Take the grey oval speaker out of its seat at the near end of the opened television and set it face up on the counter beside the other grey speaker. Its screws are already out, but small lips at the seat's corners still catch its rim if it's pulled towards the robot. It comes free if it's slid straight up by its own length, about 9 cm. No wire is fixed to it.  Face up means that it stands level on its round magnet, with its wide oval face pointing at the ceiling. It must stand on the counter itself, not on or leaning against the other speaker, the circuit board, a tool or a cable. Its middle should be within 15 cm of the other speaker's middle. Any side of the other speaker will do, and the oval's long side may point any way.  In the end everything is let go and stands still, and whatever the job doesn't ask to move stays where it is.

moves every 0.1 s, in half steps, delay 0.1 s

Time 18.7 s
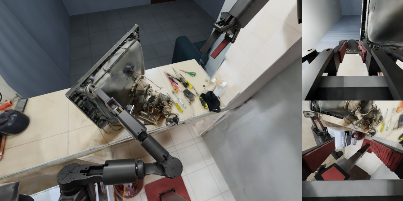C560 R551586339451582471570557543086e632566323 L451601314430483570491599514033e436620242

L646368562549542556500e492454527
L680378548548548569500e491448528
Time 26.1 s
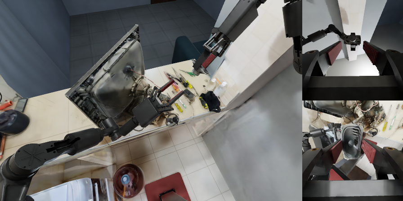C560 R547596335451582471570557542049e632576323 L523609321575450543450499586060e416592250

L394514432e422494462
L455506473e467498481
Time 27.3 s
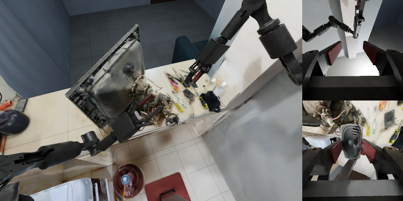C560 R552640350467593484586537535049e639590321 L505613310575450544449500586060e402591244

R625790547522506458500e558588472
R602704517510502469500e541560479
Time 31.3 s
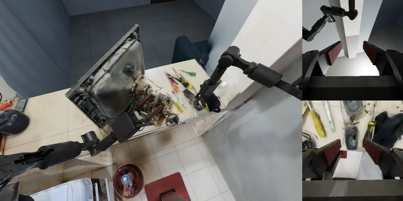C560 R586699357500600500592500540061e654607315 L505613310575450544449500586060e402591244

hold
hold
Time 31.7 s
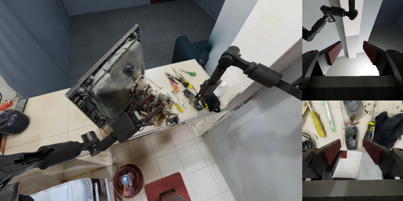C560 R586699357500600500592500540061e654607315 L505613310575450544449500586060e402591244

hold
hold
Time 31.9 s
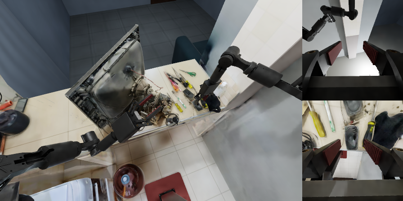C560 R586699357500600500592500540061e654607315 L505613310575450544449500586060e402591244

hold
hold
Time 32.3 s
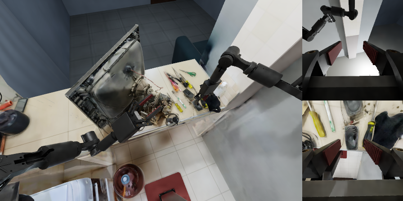C560 R586699357500600500592500540061e654607315 L505613310575450544449500586060e402591244

done
